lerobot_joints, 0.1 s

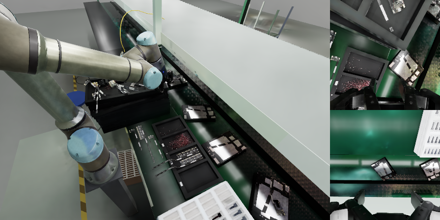R joints 45 -127 111 -96 -71 -40, 373 -470 546, 48 -1 -88, 1 100 0, 88. L joints 103 -96 126 -138 -94 83, 434 623 299, 32 0 -95, 89 34 30, 46. Camera 148 10 830, 28 64 -72, 91 -41 0
{"right_j1.pos": 45.1, "right_j2.pos": -126.9, "right_j3.pos": 111.0, "right_j4.pos": -96.2, "right_j5.pos": -71.2, "right_j6.pos": -39.8, "right_grip.pos": 100, "left_j1.pos": 102.5, "left_j2.pos": -96.2, "left_j3.pos": 126.1, "left_j4.pos": -138.5, "left_j5.pos": -94.4, "left_j6.pos": 82.6, "left_grip.pos": 52}

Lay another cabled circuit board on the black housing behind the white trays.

{"right_j1.pos": 45.1, "right_j2.pos": -126.9, "right_j3.pos": 111.0, "right_j4.pos": -96.2, "right_j5.pos": -71.2, "right_j6.pos": -39.8, "right_grip.pos": 100, "left_j1.pos": 112.4, "left_j2.pos": -92.1, "left_j3.pos": 117.6, "left_j4.pos": -129.1, "left_j5.pos": -95.9, "left_j6.pos": 84.4, "left_grip.pos": 52}
